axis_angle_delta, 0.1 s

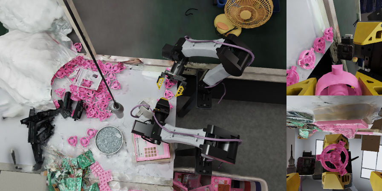R 202 -98 132, 33 87 -36, -94 32 -9, 78. L 227 -43 120, -14 -91 -38, -19 -35 92, 45. Camera 295 203 1088, 2 -27 -96, -100 -8 0

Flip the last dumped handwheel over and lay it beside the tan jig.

right position: 0.5 1.8 0.6; rotation: 0.81 -0.59 0.02 9.0; gripper: 7.8
left position: -1.9 0.0 2.2; rotation: -0.95 0.28 -0.12 13.4; gripper: 3.5
